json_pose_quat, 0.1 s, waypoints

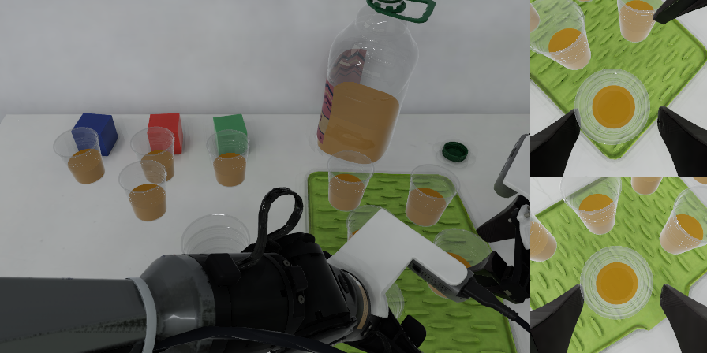R 328 -233 77, 34 44 -83, 80 -60 1, 75. L 255 -88 75, 38 -40 -83, -72 -70 0, 75. Camera 27 19 511, 70 0 -71, 0 -100 0
{"right": {"position": [0.328, -0.233, 0.077], "rotation": [0.126, -0.854, -0.432, -0.261], "gripper": 0.075}, "left": {"position": [0.255, -0.088, 0.075], "rotation": [0.114, 0.882, -0.373, 0.265], "gripper": 0.075}}

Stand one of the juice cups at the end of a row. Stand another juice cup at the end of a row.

{"right": {"position": [0.333, -0.217, 0.045], "rotation": [0.134, -0.851, -0.433, -0.264], "gripper": 0.068}, "left": {"position": [0.270, -0.097, 0.046], "rotation": [0.112, 0.883, -0.367, 0.270], "gripper": 0.070}}
